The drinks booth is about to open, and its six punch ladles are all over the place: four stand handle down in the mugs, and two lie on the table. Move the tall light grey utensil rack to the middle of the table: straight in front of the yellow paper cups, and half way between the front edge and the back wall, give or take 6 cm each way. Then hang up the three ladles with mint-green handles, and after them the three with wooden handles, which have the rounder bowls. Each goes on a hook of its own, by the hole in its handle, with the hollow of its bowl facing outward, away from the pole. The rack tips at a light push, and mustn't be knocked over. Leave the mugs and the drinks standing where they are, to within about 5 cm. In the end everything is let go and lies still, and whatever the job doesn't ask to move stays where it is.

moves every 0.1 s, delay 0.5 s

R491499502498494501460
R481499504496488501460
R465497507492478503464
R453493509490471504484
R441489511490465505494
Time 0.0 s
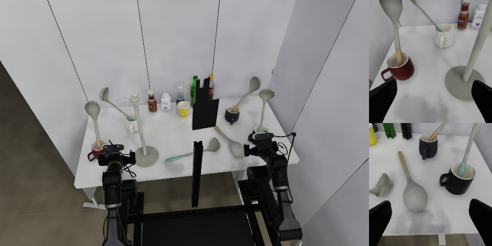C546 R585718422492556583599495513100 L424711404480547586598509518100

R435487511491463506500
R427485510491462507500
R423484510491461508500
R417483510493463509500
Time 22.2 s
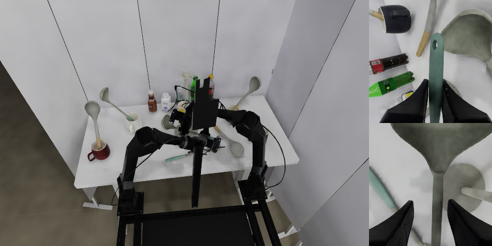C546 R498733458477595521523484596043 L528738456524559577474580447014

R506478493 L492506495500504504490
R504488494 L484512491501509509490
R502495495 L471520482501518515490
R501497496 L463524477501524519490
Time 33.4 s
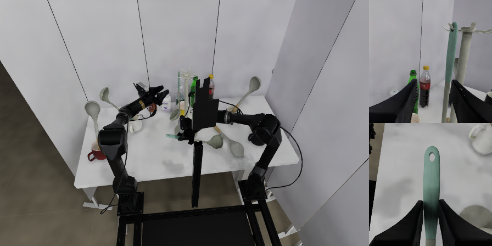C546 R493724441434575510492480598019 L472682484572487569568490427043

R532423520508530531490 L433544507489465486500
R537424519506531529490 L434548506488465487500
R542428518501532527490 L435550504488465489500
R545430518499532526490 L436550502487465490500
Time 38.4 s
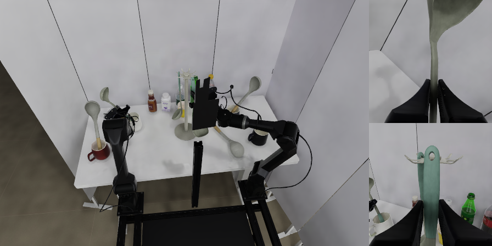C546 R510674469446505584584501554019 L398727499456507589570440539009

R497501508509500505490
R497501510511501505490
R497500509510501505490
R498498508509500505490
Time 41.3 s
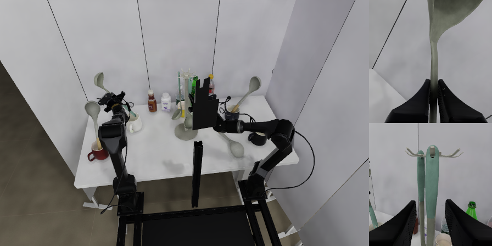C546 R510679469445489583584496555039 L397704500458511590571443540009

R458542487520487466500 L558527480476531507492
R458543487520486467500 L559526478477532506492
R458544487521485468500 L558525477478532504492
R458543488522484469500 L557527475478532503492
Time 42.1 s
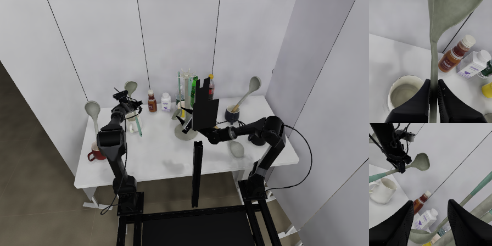C546 R492699458424499565547431554043 L428719490505560580594469517009

R460541490526481476500 L535513480486518495492
R462539491525482479500 L523505488491510496492
R463537493524483481500 L514500493496505497492
R467529497519487486500 L509497497499501498492
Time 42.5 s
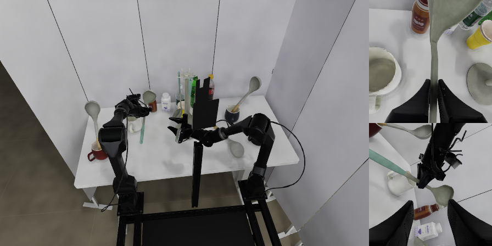C546 R478712454414509551513408537043 L445729483529578555595471491009

R470522500514490491500 L507496498
R481512502508495495500 L506496499
R490506501503498497500 L505496499
R497502501 L504497499
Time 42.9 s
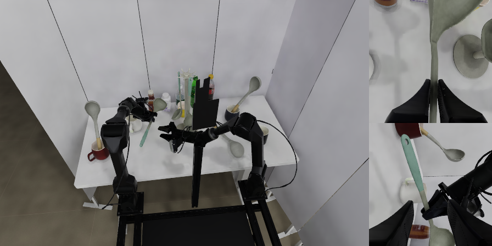C546 R465724450408517535485402509043 L453734477540584537591466478009

R499501501 L504497499
R499501502 L502497499
R499501502 L501498499
L500498500
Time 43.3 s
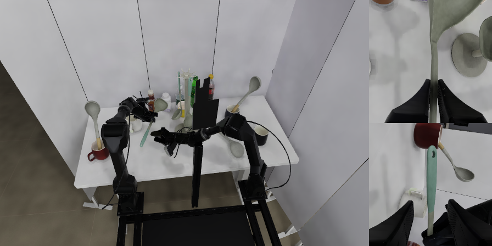C546 R456731449406521528476403491043 L454734477541584536591466477009

hold
hold
hold
hold
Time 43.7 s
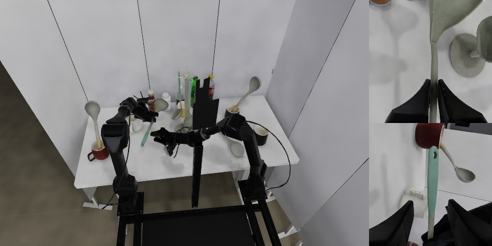C546 R456731449406522528475404491043 L455734477541583536591465477009

hold
R491500501500499503500
R482501502500499506500
R474500503500499507500
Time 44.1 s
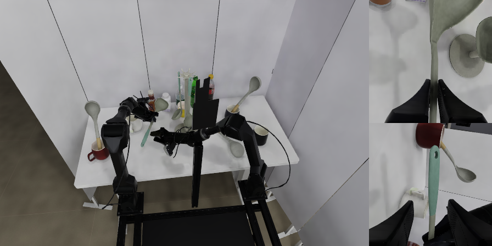C546 R456731450407522528474404491043 L455733477542583537591465477009

R470498502500499508500
R473497502500499506500
R477497503499500505500
R487497502499500503460
R494498500499500502460
R498499499499500501471
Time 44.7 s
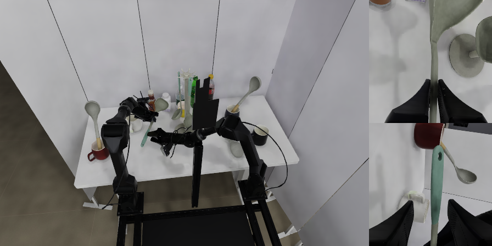C546 R450733451406519527477403490043 L455733477542583536591465477009

R499500499499500500486
R499500499499500500486
R499500499499500500486
hold
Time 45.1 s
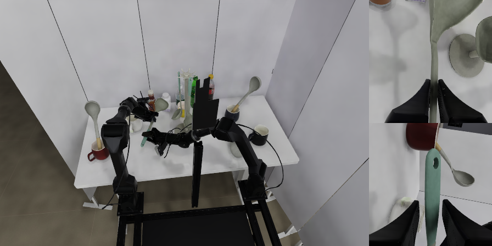C546 R444733452405515527482402490022 L455733477542583536591465477009

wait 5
L500500500500500500536
L500500500500500500536
L500500500500500500527
R501496501 L500501499500500500507
R501495502
R501495502
R501496502
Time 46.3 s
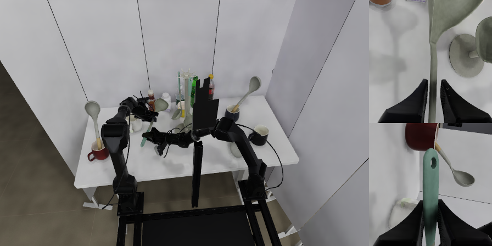C546 R443733451405516526481402492015 L455733477542583536591465477026

R501496501
R501496501
R500497501 L494490495
R500497500 L487478489
L471469482501498501500
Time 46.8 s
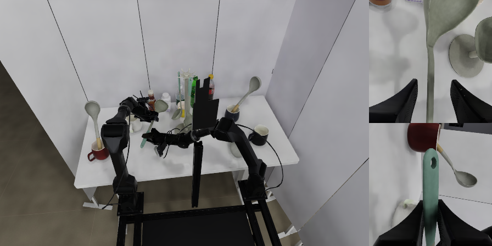C546 R443734451405517526481402493015 L455733477542583537591465477043

L457466478503496503500
R503485503504501499490 L436476476508490509500
R506472505508501497490 L422489474512485513500
R512452508514502494490 L412501472514480517500
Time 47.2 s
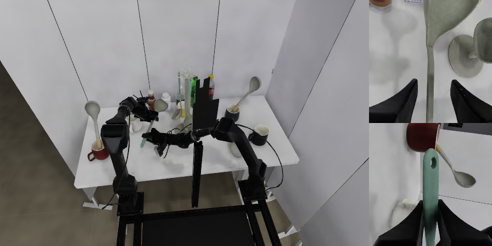C546 R443733451405516526481402491015 L455731477542583538591465477043

R517439511519503491490 L408504475516477520500
R521428513522504490490 L407504475517474522500
R524422515523505489490 L406503475516473523500
R527420514520506490490 L410503475514473523500
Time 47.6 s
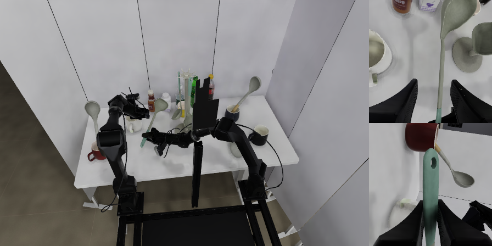C546 R443731451405515527482402489015 L441720469536582545593469482043

R530421513518507491490 L415503476512474522500
R535424512512508494490 L433505485509479516500
R538426511507509497490 L448507493506484512500
R545429511498510501490 L469505499503491507500
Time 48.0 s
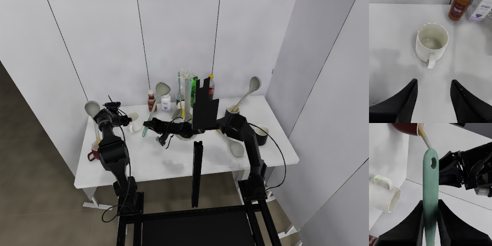C546 R448709455407514533476408471015 L413721459505577564599490504043

R549431511492511504490 L483506500500495503500
R556438513482511509490 L491506499
R560444514475510513490 L494506498
R561456518469509516490 L494506498
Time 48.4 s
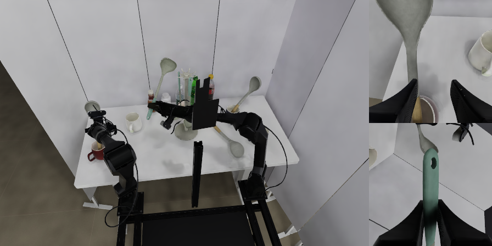C546 R457681459410512542468416456015 L389722451472566570595509530043

R559466519466508518490 L494506498
R556478522465507519490 L496505499
R553486523464507520490 L497503499
R549494524464506521490 L499502499
